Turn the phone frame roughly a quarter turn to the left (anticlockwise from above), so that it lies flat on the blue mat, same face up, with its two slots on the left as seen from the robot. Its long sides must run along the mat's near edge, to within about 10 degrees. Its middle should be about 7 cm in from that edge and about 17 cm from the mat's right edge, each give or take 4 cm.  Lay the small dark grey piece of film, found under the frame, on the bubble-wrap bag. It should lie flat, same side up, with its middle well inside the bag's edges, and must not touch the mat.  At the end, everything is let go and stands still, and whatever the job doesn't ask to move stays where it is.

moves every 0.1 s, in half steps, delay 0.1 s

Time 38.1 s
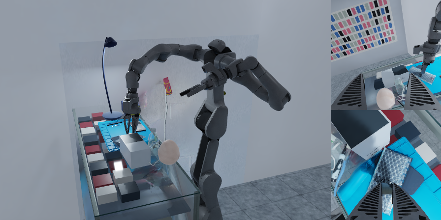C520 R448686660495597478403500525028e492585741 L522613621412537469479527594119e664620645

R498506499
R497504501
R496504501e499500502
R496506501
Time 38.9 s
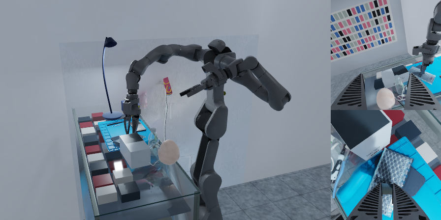C520 R448687658494598479403500526028e493586739 L522613621412537469479527594119e664620645

R496502501e495502509
R494504504e495502509
R495502502e492500510
Re492500510
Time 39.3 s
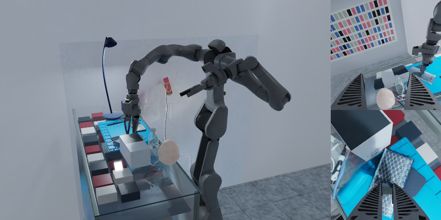C520 R448687658494598479403500526028e494586739 L522613621412537469479527594119e664620645

Re492500510
Re492500510
Re492500510
R501500498497500501514e492494510
R500500500497500501512e492494510
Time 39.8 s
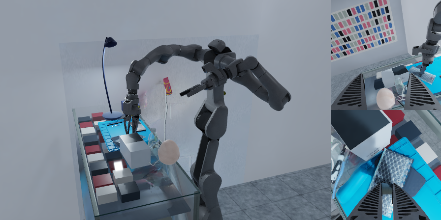C520 R448687658494598479403499525033e493586739 L522613621412537469479527594119e664620645

R499498502500500500506
hold
hold
R500502506
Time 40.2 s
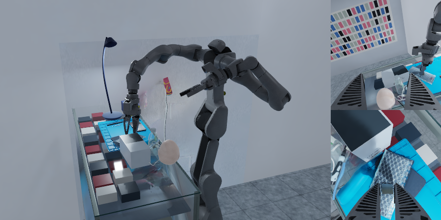C520 R448687658494597478403499525039e493586739 L522613621412537469479527594119e664620645

R501496503
R503490499
R503484499498500499506
R503478497499500497506
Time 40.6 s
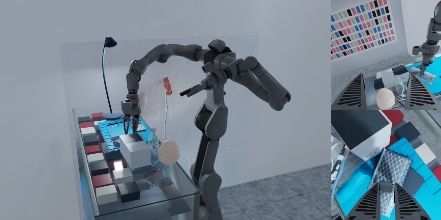C520 R448686659494597479403499525041e493585740 L522613621412537469479527594119e664620645

R500468500500500500508
R497462503501500503506
R505452510500500500510
R510444519498500499508
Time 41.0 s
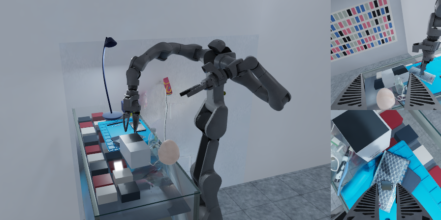C520 R449679659494598479403500525051e491579743 L522613621412537469479527594119e664620645

R513436541500500500511
R516432561500502500508
R520434575499502502511
R523436585499500502508
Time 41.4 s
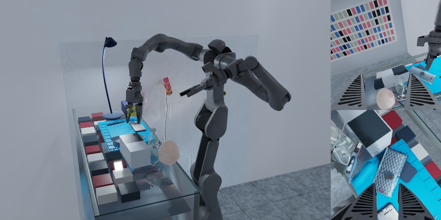C520 R453667670494598479403499526065e488568754 L522613621412537469479527594119e664620645

R513460552498500499505
R501482515
R500496500
R503496497
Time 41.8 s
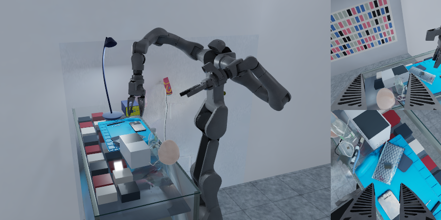C520 R454662677494597479403500526069e486562764 L522613621412537469479527594119e664620645

R503496497
R503498497
hold
hold
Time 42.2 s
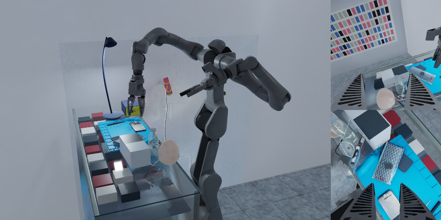C520 R455662677494597478403500526069e486562764 L522613621412537469479527594119e664620645

hold
hold
hold
hold
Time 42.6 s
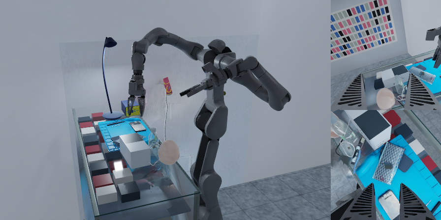C520 R455662677494597478403500526069e486562764 L522613621412537469479527594119e664620645

hold
hold
hold
hold
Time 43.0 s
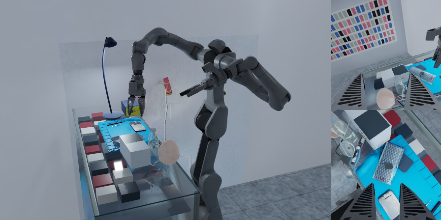C520 R455662677494597478403500526069e486562764 L522613621412537469479527594119e664620645

done
